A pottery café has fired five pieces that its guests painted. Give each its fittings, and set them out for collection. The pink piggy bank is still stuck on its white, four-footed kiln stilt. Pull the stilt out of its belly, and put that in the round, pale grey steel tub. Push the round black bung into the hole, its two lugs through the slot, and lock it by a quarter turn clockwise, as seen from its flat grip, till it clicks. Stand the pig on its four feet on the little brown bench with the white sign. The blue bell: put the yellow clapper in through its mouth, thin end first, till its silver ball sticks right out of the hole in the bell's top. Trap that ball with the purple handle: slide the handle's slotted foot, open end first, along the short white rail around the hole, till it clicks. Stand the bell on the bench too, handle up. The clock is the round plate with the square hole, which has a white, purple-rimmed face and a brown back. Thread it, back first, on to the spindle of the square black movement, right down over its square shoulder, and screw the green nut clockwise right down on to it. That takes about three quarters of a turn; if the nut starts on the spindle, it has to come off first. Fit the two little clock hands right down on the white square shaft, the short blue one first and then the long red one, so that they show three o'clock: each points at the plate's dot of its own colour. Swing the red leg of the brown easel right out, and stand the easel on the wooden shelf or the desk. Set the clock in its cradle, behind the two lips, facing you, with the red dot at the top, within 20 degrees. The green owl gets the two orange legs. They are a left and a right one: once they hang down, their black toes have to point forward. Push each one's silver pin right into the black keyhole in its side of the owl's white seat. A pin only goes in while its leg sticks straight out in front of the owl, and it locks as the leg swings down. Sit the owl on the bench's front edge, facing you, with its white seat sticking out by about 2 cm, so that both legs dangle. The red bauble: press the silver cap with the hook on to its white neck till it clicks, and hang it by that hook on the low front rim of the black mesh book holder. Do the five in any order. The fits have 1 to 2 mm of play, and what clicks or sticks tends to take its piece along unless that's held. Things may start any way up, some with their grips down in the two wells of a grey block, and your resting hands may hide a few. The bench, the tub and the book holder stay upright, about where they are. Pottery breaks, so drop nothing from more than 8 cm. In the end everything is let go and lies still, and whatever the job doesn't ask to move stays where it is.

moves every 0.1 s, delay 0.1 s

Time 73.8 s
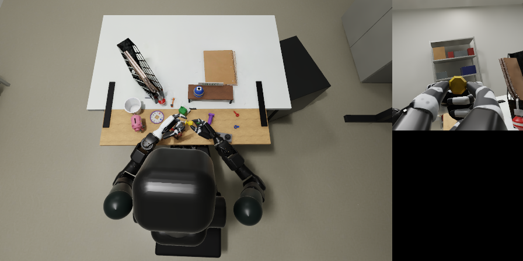C571 R497726340411458519513516598021e575757267 L489728342585448495514513598041e413760273

hold
hold
hold
L500500500500500500463
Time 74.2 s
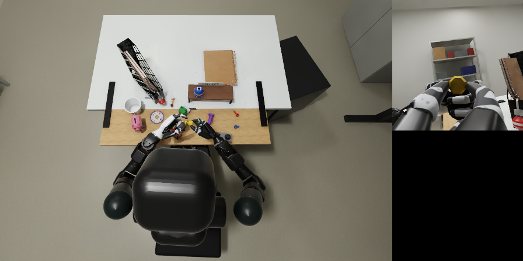C571 R497726340411458519513516598021e575757267 L489728342585448495514513598041e413760273

L500500500500500500463
L500500500500499500488
L500500501500499500488
L499500501500500500488
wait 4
R500500500500500500530
R500500500500500500530
